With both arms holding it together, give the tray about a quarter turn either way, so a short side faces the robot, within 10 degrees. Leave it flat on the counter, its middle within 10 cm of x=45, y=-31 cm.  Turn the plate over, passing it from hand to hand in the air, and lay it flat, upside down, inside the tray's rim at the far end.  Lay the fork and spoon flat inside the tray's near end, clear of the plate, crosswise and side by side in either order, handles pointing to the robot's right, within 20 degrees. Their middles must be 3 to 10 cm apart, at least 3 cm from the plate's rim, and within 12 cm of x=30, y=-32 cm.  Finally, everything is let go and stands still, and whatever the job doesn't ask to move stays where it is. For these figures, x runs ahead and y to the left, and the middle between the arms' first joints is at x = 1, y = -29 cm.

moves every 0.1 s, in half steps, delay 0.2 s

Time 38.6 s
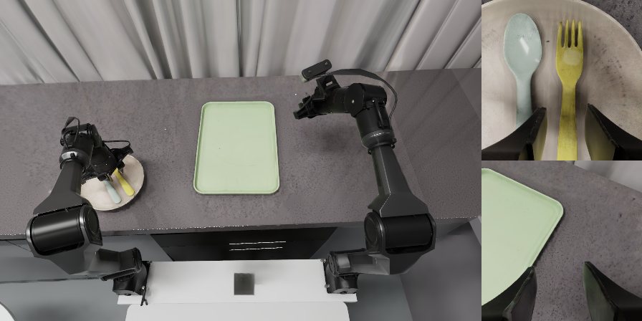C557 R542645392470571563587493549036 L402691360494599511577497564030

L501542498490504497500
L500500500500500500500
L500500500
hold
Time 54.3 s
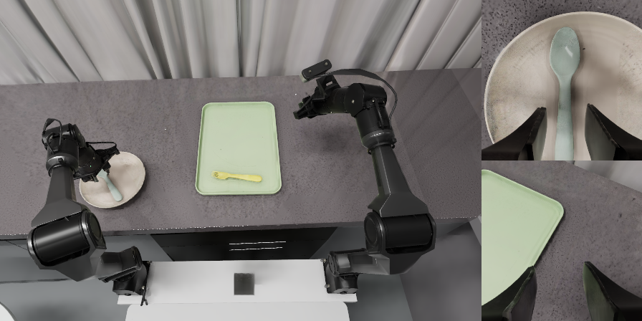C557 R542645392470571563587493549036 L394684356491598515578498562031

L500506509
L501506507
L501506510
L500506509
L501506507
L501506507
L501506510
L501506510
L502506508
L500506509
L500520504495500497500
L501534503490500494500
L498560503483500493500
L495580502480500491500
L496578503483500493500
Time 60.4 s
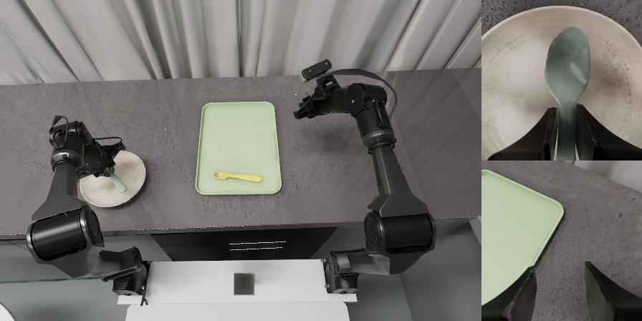C557 R542645392470571563587493549036 L401685362496599517573491568014

L576490560509478480500
L558492548509484484500
L561490543507484483500
L569488545508484482500
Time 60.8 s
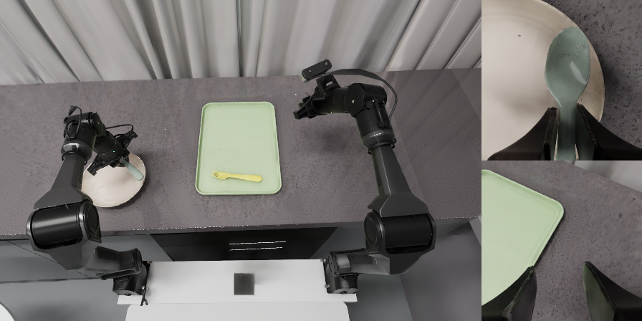C557 R542645392470571563587493549036 L410684368502598519565485574014

L583486548507480479500
L564490538507484483500
L567490535505484482500
L576488535503484481500
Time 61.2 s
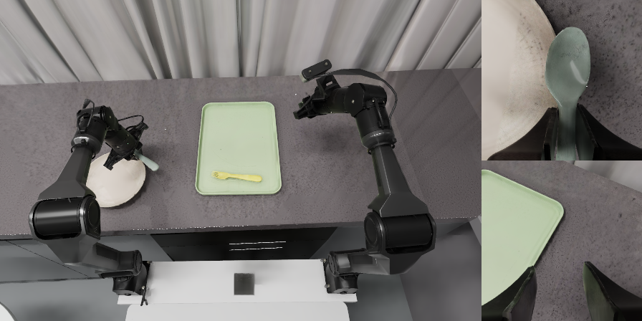C557 R542645392470571563587493549036 L420683374508598521557479579014

L591486539504482477500
L570488530503486481500
L572488526503486481500
L580486524502484480500
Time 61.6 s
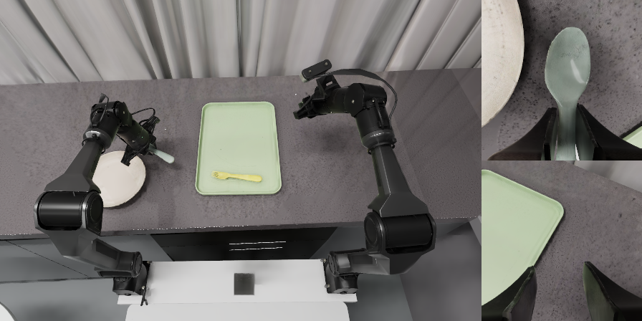C557 R542645392470571563587493549036 L430682378514597521549475584014

L596484526501482478500
L573486520502486480500
L575486517500486479500
L584486514498484478500
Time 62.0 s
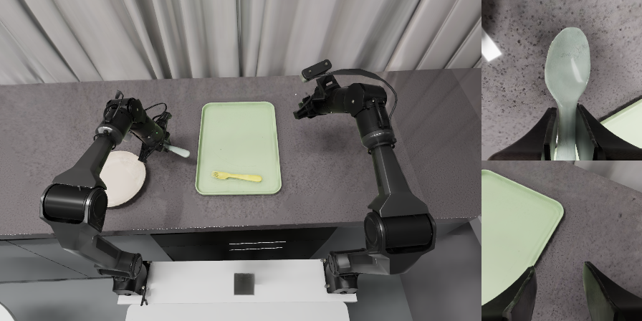C557 R542645392470571563587493549036 L442682380519596520540473588014

L600484514496482477500
L578484511499486481500
L578486507497486480500
L585486504496486479500
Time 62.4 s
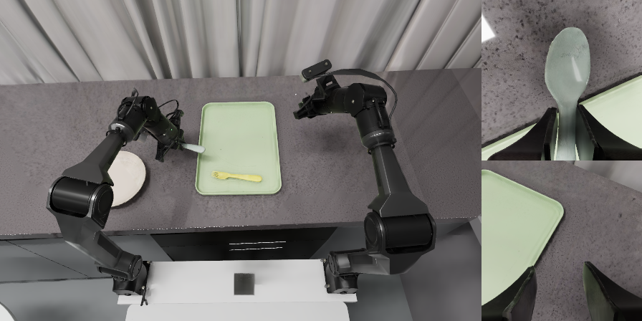C557 R542645392470571563587493549036 L454682382525595518530474592014

L599486502493484476500
L579484502497486480500
L579484498495486481500
L584486492493486480500
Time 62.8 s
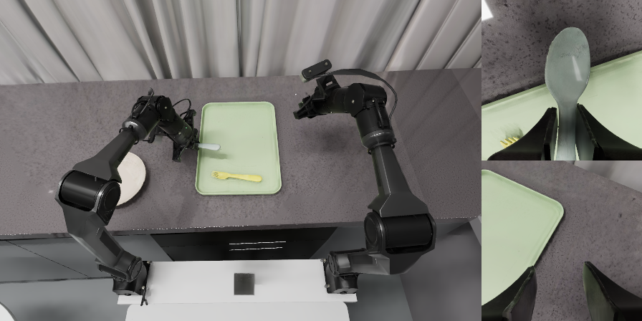C557 R542645392470571563587493549036 L466683381531594515522477595014

L599486486489484478500
L578484491493488480500
L578488486492486482500
L583490482489486483500
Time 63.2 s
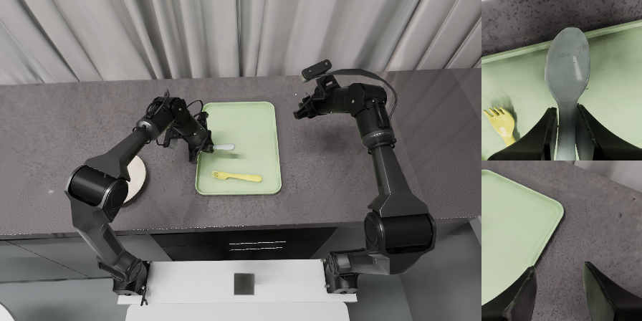C557 R542645392470571563587493549036 L477684380535593511515482597014

L596494475486484481500
L575488480491488484500
L572496478488488484500
L575502475487486486500
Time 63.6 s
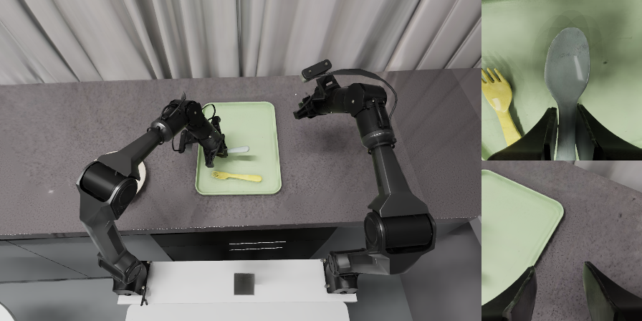C557 R542645392470571563587493549036 L487687377538592507508490599014

L563498480489488487500
L554498482492490489500
L542498487493492492500
L535502487493494492500
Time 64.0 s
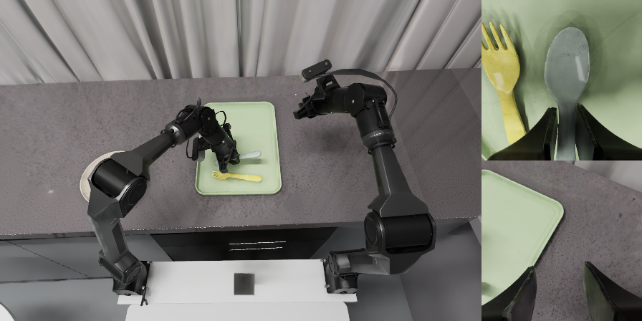C557 R542645392470571563587493549036 L494691374538592502504496600014

L525506489494496494500
L513504484495498497500
L505502478494500499500
L504500480494500499518
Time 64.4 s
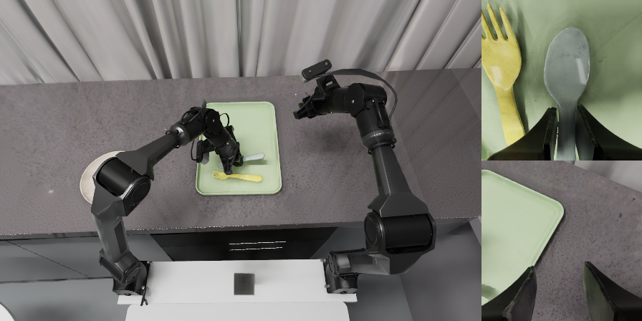C557 R542645392470571563587493549036 L496693373538592501502498600014

L506500481492500498518
L507496483495500497512
L509486487
L509482487
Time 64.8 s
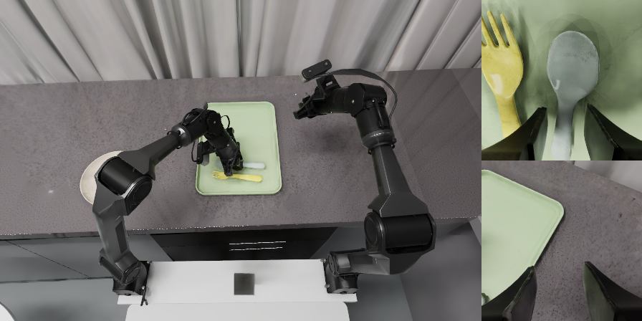C557 R542645392470571563587493549036 L496695373537593500502500600030

L509484487
L509484487
L509482487
L509482487
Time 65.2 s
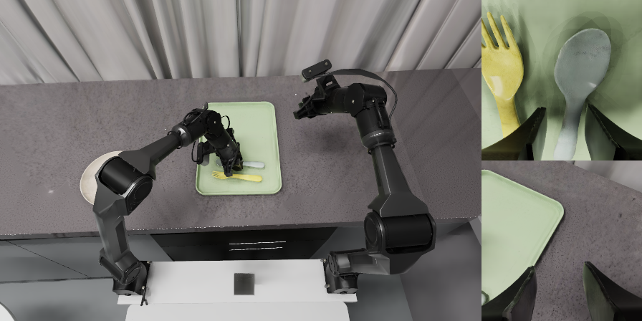C557 R542645392470571563587493549036 L496695373537593500502500600031

L509482487
L509484487
L507462483497500494500
L502440480495502493500
L499430486499500493505
L496426495506498490505
L468426505511494488500
L439426512516494488500
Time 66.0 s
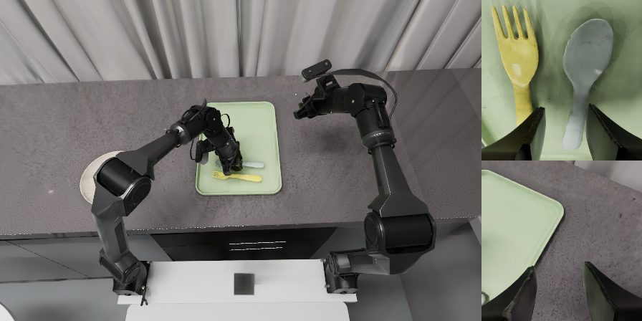C557 R542645392470571563587493549036 L496690371537593497504502600034

L420432513518492492500
L416440511517492494500
L421448511518492496500
L443462507514496496500
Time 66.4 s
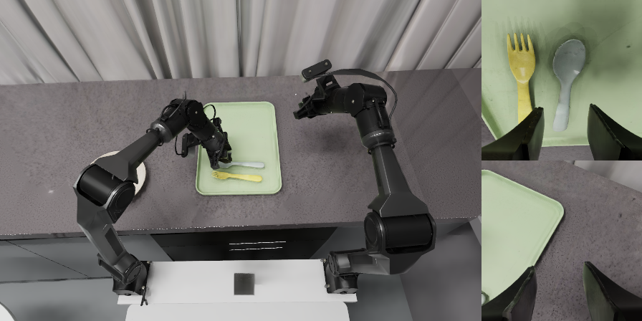C557 R542645392470571563587493549036 L486681373540592506500494600035

L442468506514496499500
L434470504514494499500
L421468502516492500500
L438472505514494499500
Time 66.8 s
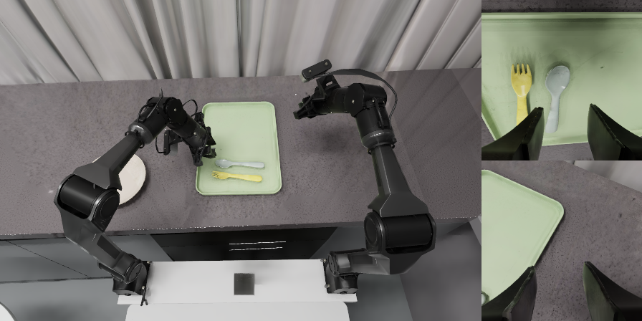C557 R542645392470571563587493549036 L475676374539591513497487599035

L437476502513492501500
L432478499515492502500
L421478495516490504500
L439482498514494503500
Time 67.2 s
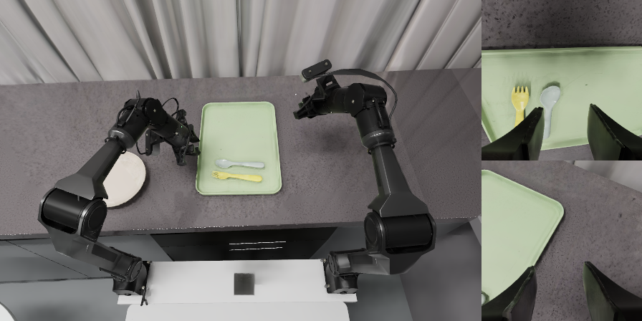C557 R542645392470571563587493549036 L463672373537591520493481598035

L441486495514492503500
L432488490513492505500
L421488486515490506500
L439490494513492505500
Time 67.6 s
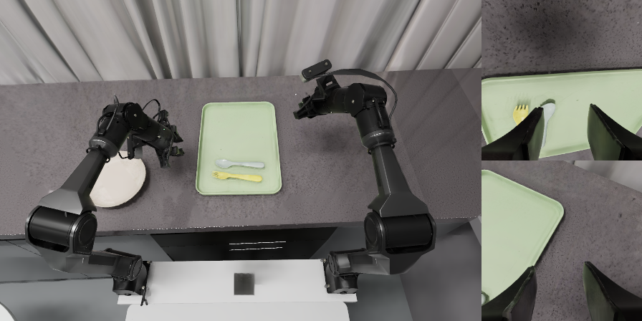C557 R542645392470571563587493549036 L452670371533590527489475596035

L441496488512492507500
L435500482512490507500
L424500476515488510500
L442500486514492508500
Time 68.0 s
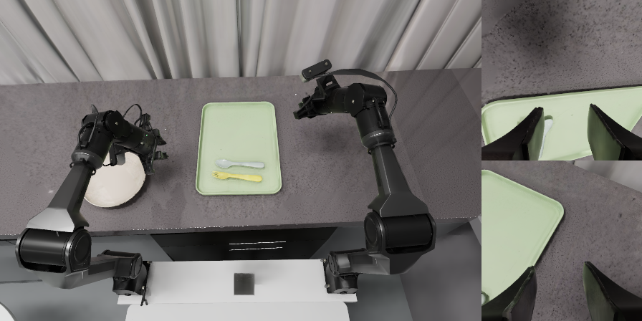C557 R542645392470571563587493549036 L441668367529590534485470594035

L442502484513490509500
L436506479512488511500
L427508471513486514500
L443508482512490511500
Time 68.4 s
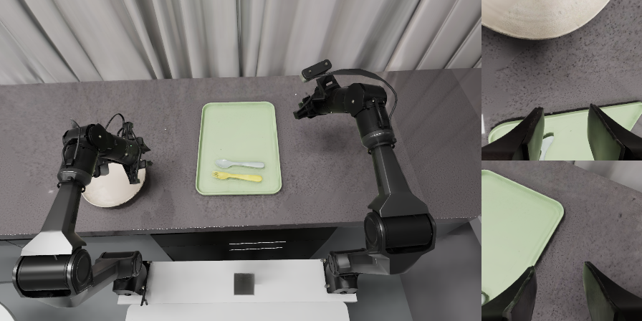C557 R542645392470571563587493549036 L431668361522589540481464591035

L445512479511490513500
L441518474512488516500
L433522465513486518500
L446518477510490515500
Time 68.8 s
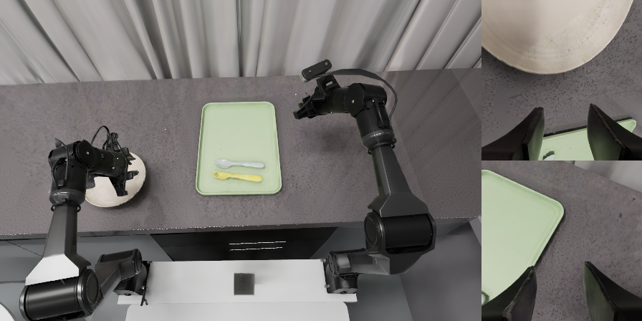C557 R542645392470571563587493549036 L422670355513588545478458588035

L449522476509490516500
L448530471510488519500
L442538461511484522500
L452528476508488518500
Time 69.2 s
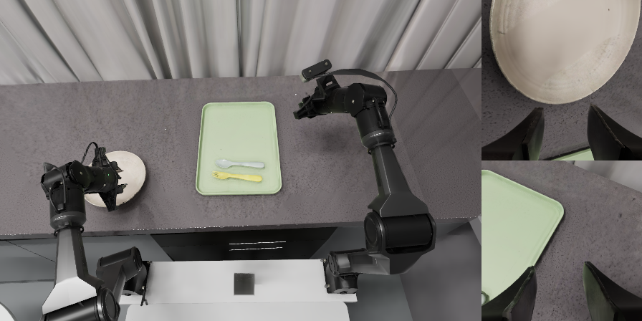C557 R542645392470571563587493549036 L414673347503587549476453585035

L461534480505490516500
L467536482504492514500
L467542482502492513500
L469536485502492513500
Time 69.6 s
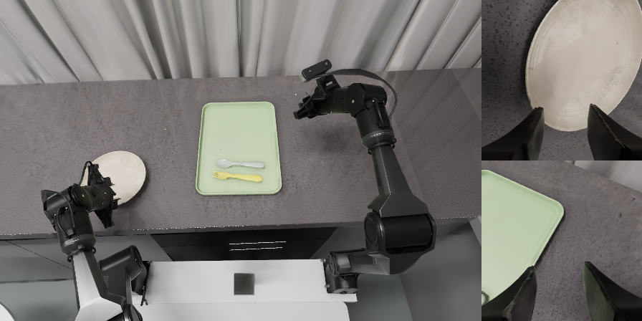C557 R542645392470571563587493549036 L408680338491585552475447581035

L476524498504494509500
L481520505503496506500
L482520508503496504500
L484520509
